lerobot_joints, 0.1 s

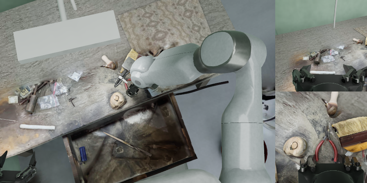R joints 36 74 -118 87 128 -23 13, 475 -88 13, 12 10 -99, 65 -76 0, 63. L joints 117 -69 -72 -136 -25 33 32, 295 331 224, 78 -22 -58, -27 -96 1, 89. Camera 118 -10 1330, 25 -6 -97, -24 -97 0
{"right_j1.pos": 35.5, "right_j2.pos": 73.9, "right_j3.pos": -118.3, "right_j4.pos": 87.4, "right_j5.pos": 128.0, "right_j6.pos": -23.4, "right_j7.pos": 13.2, "right_grip.pos": 71, "left_j1.pos": 116.6, "left_j2.pos": -69.3, "left_j3.pos": -72.4, "left_j4.pos": -136.2, "left_j5.pos": -24.5, "left_j6.pos": 33.3, "left_j7.pos": 31.9, "left_grip.pos": 100}

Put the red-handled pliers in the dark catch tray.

{"right_j1.pos": 39.5, "right_j2.pos": 72.9, "right_j3.pos": -117.6, "right_j4.pos": 91.1, "right_j5.pos": 129.6, "right_j6.pos": -24.5, "right_j7.pos": 14.4, "right_grip.pos": 25, "left_j1.pos": 116.6, "left_j2.pos": -69.3, "left_j3.pos": -72.4, "left_j4.pos": -136.2, "left_j5.pos": -24.5, "left_j6.pos": 33.3, "left_j7.pos": 31.9, "left_grip.pos": 100}
